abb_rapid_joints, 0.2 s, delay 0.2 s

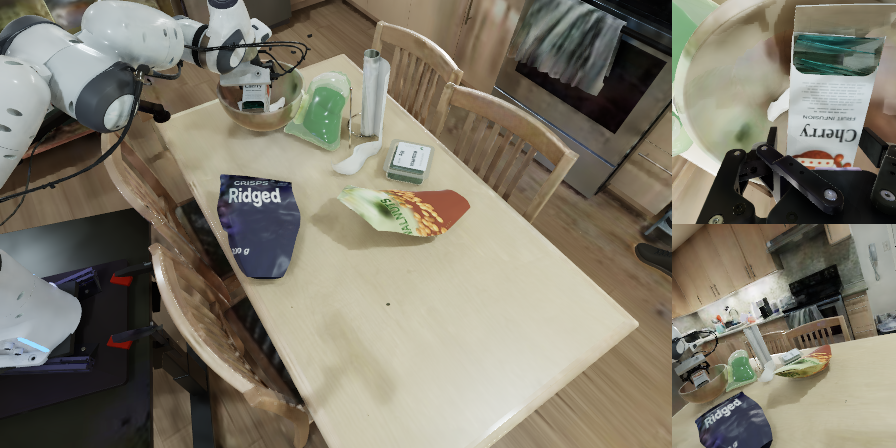R joints 29 59 23 -71 -16 145 -25, 568 608 133, 12 32 -94, -96 27 -3, 87. Camera 502 -491 915, 16 55 -82, 96 -28 0
MoveAbsJ [29.5,58.9,22.9,-71.0,-16.3,145.1,-25.5], vmax, fine, tool0;
g_MoveTo 87.3;

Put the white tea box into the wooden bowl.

MoveAbsJ [24.7,46.0,25.9,-81.9,-14.1,142.3,-25.9], vmax, fine, tool0;
g_MoveTo 87.8;
